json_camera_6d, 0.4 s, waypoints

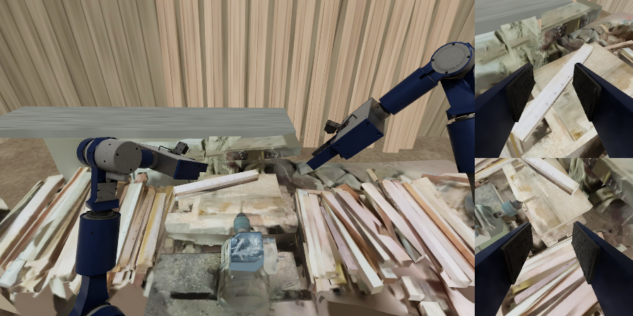R 203 3 579, -49 54 68, 50 -46 73, 42. L -119 21 668, 43 10 90, 85 28 -44, 42. Base. Camera 494, 1 -85 -53
{"right": {"position": [0.203, 0.003, 0.579], "rotation": [-0.711, -0.702, 0.046, 0.501, -0.459, 0.734], "gripper": 0.042}, "left": {"position": [-0.119, 0.021, 0.668], "rotation": [0.293, -0.956, -0.033, 0.855, 0.277, -0.439], "gripper": 0.042}, "base": [0.000, 0.000, 0.000]}

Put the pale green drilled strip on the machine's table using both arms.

{"right": {"position": [0.203, 0.003, 0.579], "rotation": [-0.712, -0.701, 0.047, 0.501, -0.459, 0.734], "gripper": 0.041}, "left": {"position": [-0.243, 0.105, 0.643], "rotation": [0.121, -0.990, 0.067, 0.990, 0.115, -0.087], "gripper": 0.042}, "base": [0.000, 0.000, 0.000]}
